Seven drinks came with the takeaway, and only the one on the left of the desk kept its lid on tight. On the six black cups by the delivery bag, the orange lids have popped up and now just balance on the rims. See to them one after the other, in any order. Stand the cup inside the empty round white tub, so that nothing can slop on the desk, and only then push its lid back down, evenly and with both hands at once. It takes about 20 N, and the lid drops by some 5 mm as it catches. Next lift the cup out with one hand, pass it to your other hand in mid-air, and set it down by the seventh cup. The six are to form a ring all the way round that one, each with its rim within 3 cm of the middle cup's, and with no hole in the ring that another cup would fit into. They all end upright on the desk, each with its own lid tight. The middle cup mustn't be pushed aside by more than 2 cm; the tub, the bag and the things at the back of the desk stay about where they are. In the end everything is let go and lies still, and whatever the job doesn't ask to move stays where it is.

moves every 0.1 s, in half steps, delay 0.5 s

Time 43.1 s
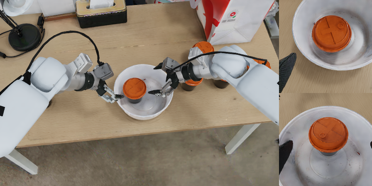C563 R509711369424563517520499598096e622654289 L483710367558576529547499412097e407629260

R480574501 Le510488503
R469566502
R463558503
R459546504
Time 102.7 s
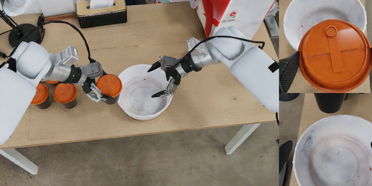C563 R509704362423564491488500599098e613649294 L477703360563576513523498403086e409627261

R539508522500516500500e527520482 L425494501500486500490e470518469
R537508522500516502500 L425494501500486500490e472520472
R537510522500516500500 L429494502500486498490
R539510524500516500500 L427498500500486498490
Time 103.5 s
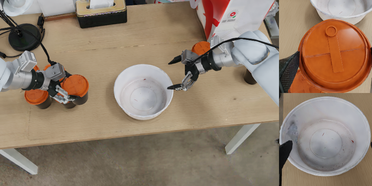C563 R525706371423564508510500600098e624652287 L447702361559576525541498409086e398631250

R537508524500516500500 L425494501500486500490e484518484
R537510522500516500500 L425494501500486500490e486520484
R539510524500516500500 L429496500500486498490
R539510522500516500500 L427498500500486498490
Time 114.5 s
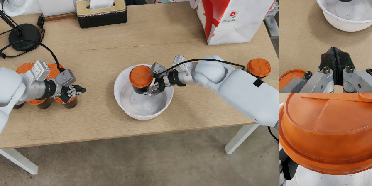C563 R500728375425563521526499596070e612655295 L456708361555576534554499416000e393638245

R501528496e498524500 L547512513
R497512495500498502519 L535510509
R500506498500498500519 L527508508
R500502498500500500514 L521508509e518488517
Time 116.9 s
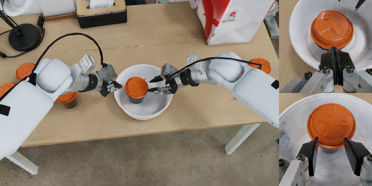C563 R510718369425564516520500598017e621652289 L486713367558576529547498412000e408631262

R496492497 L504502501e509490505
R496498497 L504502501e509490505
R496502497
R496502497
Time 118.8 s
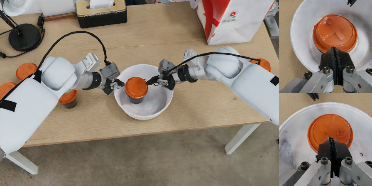C563 R506716371425564516520500598000e618652291 L490715371557576530547499412000e412631266

R504520501 L500522498
R504518501 L499520494
R504518499 L499518490
R507522497 L500522488
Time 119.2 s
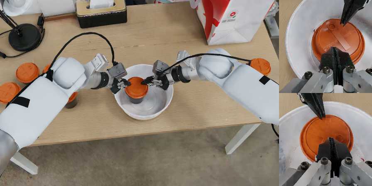C563 R503721372424564515520500598000e615654294 L493721373558576530547499412000e415634269

R507522495 L500524486
R507524493 L500524486
R507518495 L500518488
R507516497 L499516490
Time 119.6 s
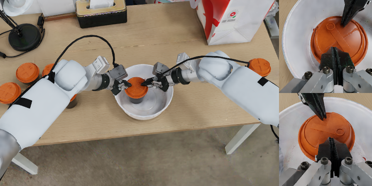C563 R502723372424563516520500598000e615655294 L494723374558576530547499412000e415635270

R507516497 L499516490
R507516497 L499516490
R506504501 L499506496
R504492503 L498492502
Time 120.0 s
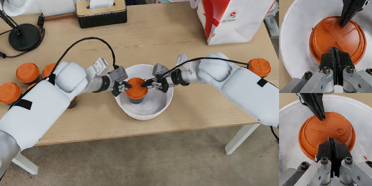C563 R502724372424563516520499598000e615656294 L494724373558575531547500412000e415636270

R510474501500500498540 L490476497496502499540
R514456498502500500540 L485460492498502500540
R531436492502500500540 L468438485502500500540
R544426486502500500540 L458428472502500500540
R535436493502502502540 L461442476502498500540
R523456495502502502540 L474458486502498498540
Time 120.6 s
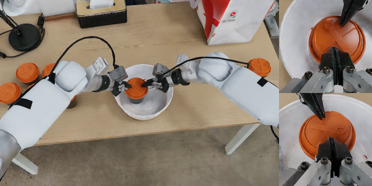C563 R503724372425564515520500598004e615655293 L494724372558576529547498412004e415635269

R510476497502500500530 L489478492502500500530
R504486501502500500517 L494490499502500500517
R500490502502500500507 L500494500500500500507
R500492502 L500494502
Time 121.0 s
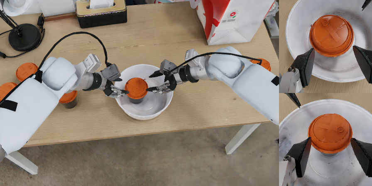C563 R509714369425564515520500598060e620651290 L488714368558576528546497411059e411630264

R501492504 L500494502
R501492504 L502494502
R501494504 L502496502
R500496502
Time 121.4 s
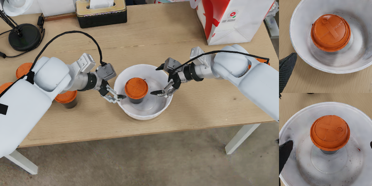C563 R511711368425564515520500598098e623649288 L485711366558576529547498412097e409628261

hold
hold
hold
hold
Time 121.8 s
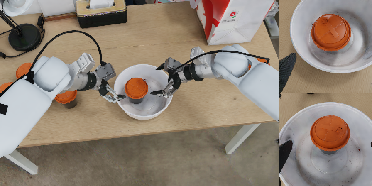C563 R511710369425564516520500598098e623649288 L485711367558576529547498412097e409628261

R498512502500500500495
R496524501500500500495
R490552501498500500494
R486570500498498500494
R486582498498498500494
R486580500498500500495
R484580500 Le506486499
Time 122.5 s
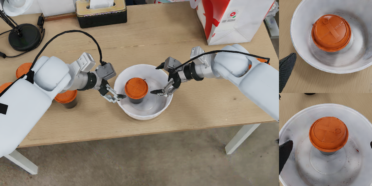C563 R511711369425564517521499598094e622650289 L485710367558576529547498412097e409628261

R480578499 Le508486499
R472570500 L496502499
R463560503e465542517
R459550502e463540515
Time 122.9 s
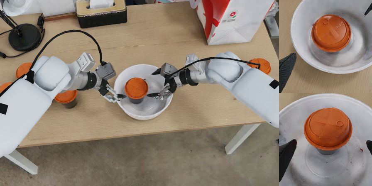C563 R509722370424563517520498598088e620654290 L485710367558576529547498412097e409628261

R459542502
R467532501
R475524502
R488514500500500500495
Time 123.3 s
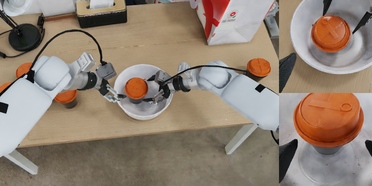C563 R503736372425564516520498598086e614661294 L485710367558576529547498412097e410627261

R496508499500500500495
R500504498498500500494 Le508488501
R503504496498500500494 Le508486501
R503504496498500500494
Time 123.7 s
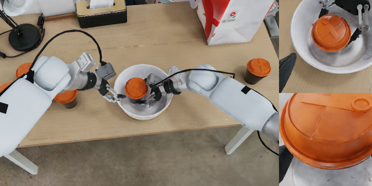C563 R497742372424563516520499598086e609665296 L485710367558576529547498412097e410626261

R503504496500500500494
R501496496500500500494 L500496500500504500500
R500486498498500500494 L498492498
R500460500498494500494 L497480495500510500500
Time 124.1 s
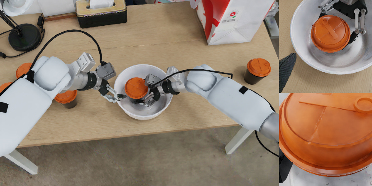C563 R496743373424563516520499598080e608666296 L485710367558576529547498412097e410625261

R498438500500488500494 L499470490500516498500
R500420502502480500494 L497458492502520500500
R497412495502474500494 L498452488502522500500
R500418484502474500494e487474506 L497448490502524500500
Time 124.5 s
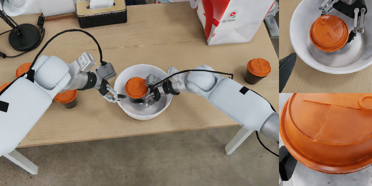C563 R497742372425564516520499598073e609665296 L486710366558576528545498411097e411625262

R503428468502474500495e498480502 L497450490500524500500
R500442458500478502507 L499456494500520500500
R502452458500482500500 L499462494502516500500
R503472468500488500500 L501474496502510500500
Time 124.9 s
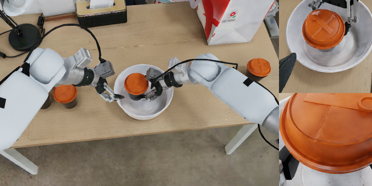C563 R497727370423563504506500600069e607659297 L486702363562576519531498405097e413623262

R501484482502492500500 L500484500
R502492486 L500490500500504500500
R501494492 L500492498
hold
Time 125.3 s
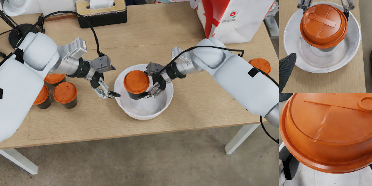C563 R497716364423563493491500600069e606655298 L486695360564576510518497402097e415621264

hold
hold
hold
hold
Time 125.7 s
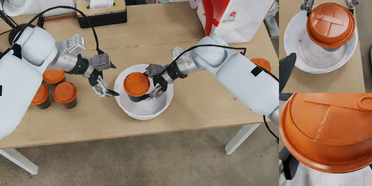C563 R498713360423563490486499599069e608653297 L486692360565576507514498401097e416620264

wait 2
R500502500498498500490 L508510501
L516520502
L530540504
L540554504
L544548500
L544536500
L542522502
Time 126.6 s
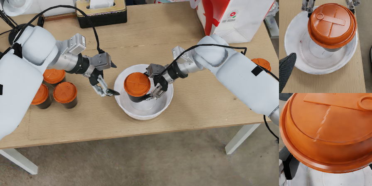C563 R498713360424564489485499599068e608653297 L487692360565576508514498401097e417620265

L540516502
L536508503
L530506502e506514511
L518504503500500500460e501514506
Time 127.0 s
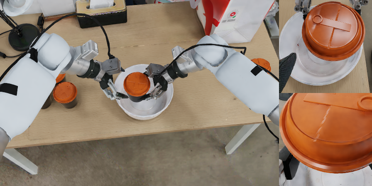C563 R498713360424564489485499599068e607653297 L495701361565576508514498401097e420623268

L508502501500500498460
L500502502500500500460
L500502500500500500460
L500504500500500500460
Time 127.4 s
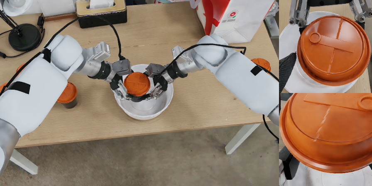C563 R498713360424564489485499599068e607653297 L501702362564576507513498401097e422624270

L500504502500500500460
R500500500502500500531
R500498500502500500531
R502498498500500500523
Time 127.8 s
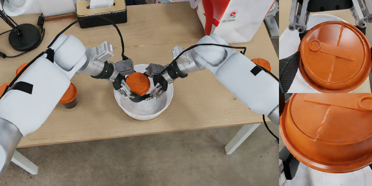C563 R498713360424564488485500599068e607653297 L503702362565576507513498401086e422625271

R504498503500502500507
hold
hold
hold
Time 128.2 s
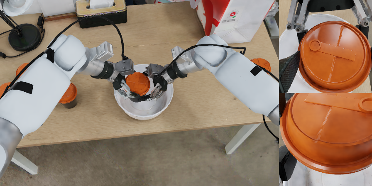C563 R497713360424564489485499599083e607653297 L503703362565576507513498401086e422625271

hold
R510490501 L488500498
R522480503 L478500497
R540466506 L457498492
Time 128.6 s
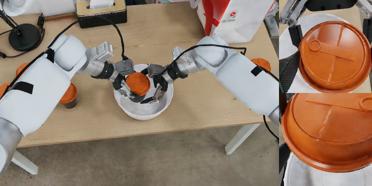C563 R498713360424564489485499599098e608653297 L503703362565576507513498401086e422625271

R553456510 L441498489500496500490
R535470509 L458496494
R539478512502504500500 L457496492500494500490
R552480506500506500500 L445496486500490500490
R567484512500510500500 L430496484502484500490e442506451
R569492512500512500500 L432496480502482500490e439510447
